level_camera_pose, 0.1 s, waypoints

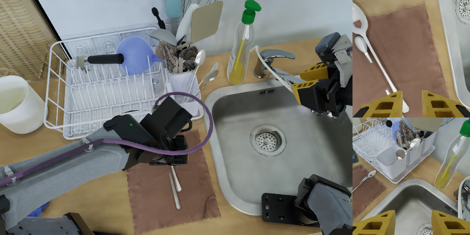R 228 451 319, -65 51 56, 65 -1 76, 30. L -30 641 245, 29 93 24, 96 -26 -11, 14. Camera 882, -4 88 48, 100 5 0
R557613330435551556565499576030 L492660311529593524596474489014

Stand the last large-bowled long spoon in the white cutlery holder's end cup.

R557613330434550556564499577030 L489668311508598520598488518014
